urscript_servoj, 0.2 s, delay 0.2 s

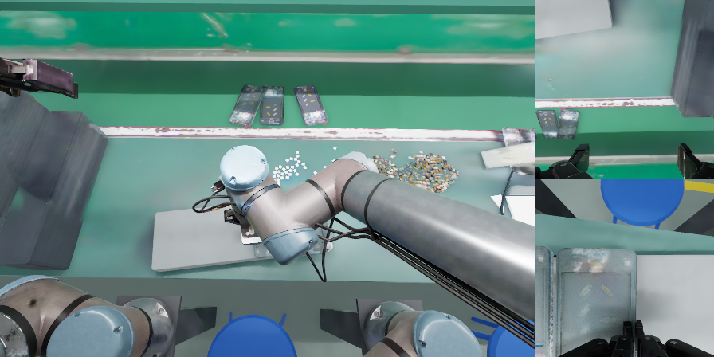R joints 125 -87 129 -131 -89 29, 259 44 80, -1 1 -100, -12 99 1, 5. L joints 71 -126 112 -102 -81 -14, 376 361 431, 47 0 -88, 3 100 2, 88. Camera 69 1 764, 42 1 -91, 1 -100 0
servoj([2.1877, -1.5248, 2.2470, -2.2848, -1.5577, 0.5095]) # right
rq_move(239) # right
servoj([1.2448, -2.1951, 1.9490, -1.7798, -1.4143, -0.2515]) # left
rq_move(0) # left

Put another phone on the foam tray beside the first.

servoj([2.2018, -1.5309, 2.2607, -2.3008, -1.5596, 0.5208]) # right
rq_move(255) # right
